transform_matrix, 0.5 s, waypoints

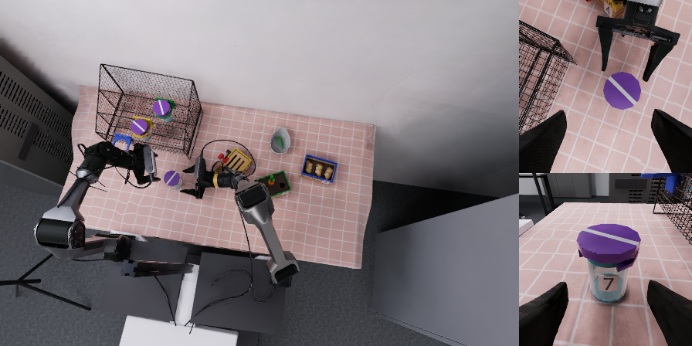R 275 118 46, -9 94 -33, 100 9 0, 76. L 282 203 162, 15 -40 -91, -94 -33 -1, 84. Camera -6 -209 1212, 29 4 -96, 14 -99 1
right matrix: -0.029 0.996 -0.086 0.275 0.330 0.090 0.940 0.118 0.944 -0.001 -0.331 0.046; gripper: 0.076
left matrix: 0.299 -0.942 0.150 0.282 -0.854 -0.334 -0.398 0.203 0.425 -0.009 -0.905 0.162; gripper: 0.084

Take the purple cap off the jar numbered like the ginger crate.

right matrix: -0.027 0.996 -0.085 0.275 0.329 0.089 0.940 0.118 0.944 -0.002 -0.330 0.046
left matrix: 0.070 -0.997 0.037 0.271 -0.902 -0.079 -0.424 0.185 0.425 -0.003 -0.905 0.129; gripper: 0.085
